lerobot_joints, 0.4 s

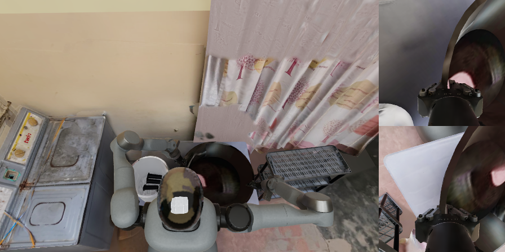R joints -152 -7 60 91 -62 20 9, 325 -446 98, 30 34 -89, 25 87 42, 13. L joints -19 -72 109 -73 -149 32 -3, 448 -10 100, -10 -41 -91, -26 -87 42, 12. Camera -176 -17 1560, 56 0 -83, 2 -100 2
{"right_j1.pos": -151.7, "right_j2.pos": -7.0, "right_j3.pos": 60.0, "right_j4.pos": 90.8, "right_j5.pos": -62.1, "right_j6.pos": 20.1, "right_j7.pos": 8.9, "right_grip.pos": 12, "left_j1.pos": -18.6, "left_j2.pos": -72.4, "left_j3.pos": 109.0, "left_j4.pos": -72.9, "left_j5.pos": -149.5, "left_j6.pos": 32.3, "left_j7.pos": -2.8, "left_grip.pos": 12}

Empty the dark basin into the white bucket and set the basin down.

{"right_j1.pos": -153.8, "right_j2.pos": -8.8, "right_j3.pos": 59.3, "right_j4.pos": 89.9, "right_j5.pos": -60.8, "right_j6.pos": 18.3, "right_j7.pos": 10.0, "right_grip.pos": 0, "left_j1.pos": -17.3, "left_j2.pos": -72.7, "left_j3.pos": 109.4, "left_j4.pos": -72.2, "left_j5.pos": -148.5, "left_j6.pos": 32.0, "left_j7.pos": -2.1, "left_grip.pos": 0}
